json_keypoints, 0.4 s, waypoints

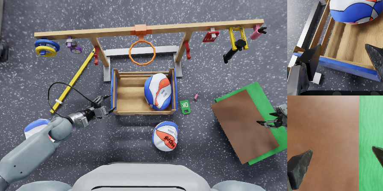R 280 -633 191, 25 26 -93, 46 -88 -12, 90. L 362 161 226, 53 -63 -57, -84 -30 -45, 66. Camera 155 -8 1213, 24 1 -97, 0 -100 -1
{"right": {"points": [250.5, -664.2, 303.4, 255.2, -585.0, 198.0, 305.4, -681.8, 184.7]}, "left": {"points": [298.5, 236.3, 294.5, 325.3, 147.6, 207.0, 397.7, 173.4, 245.3]}}

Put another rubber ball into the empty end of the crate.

{"right": {"points": [250.0, -663.9, 302.4, 254.3, -584.8, 196.7, 304.8, -681.7, 183.6]}, "left": {"points": [267.5, 284.3, 298.3, 317.7, 193.5, 224.3, 378.0, 250.1, 245.1]}}
